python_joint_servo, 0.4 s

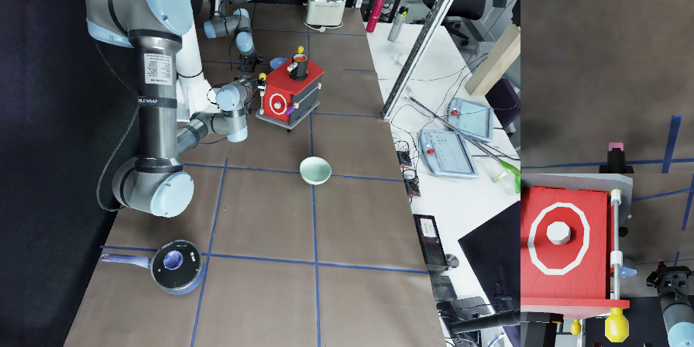R joints 26 -89 115 -6 98 194, 328 -146 294, 26 88 -39, -96 28 0, 39. L joints -14 -115 -112 -52 -87 18, 270 316 58, 9 61 -79, -99 13 -1, 17. Camera 404 -1125 1024, -3 57 -82, 100 7 1
right.servo_j([0.450, -1.553, 2.008, -0.113, 1.719, 3.394])
right.gripper.move(0.039)
left.servo_j([-0.236, -2.013, -1.958, -0.909, -1.521, 0.315])
left.gripper.move(0.017)

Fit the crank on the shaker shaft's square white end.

left.servo_j([-0.247, -2.023, -2.038, -0.823, -1.525, 0.325])
left.gripper.move(0.000)
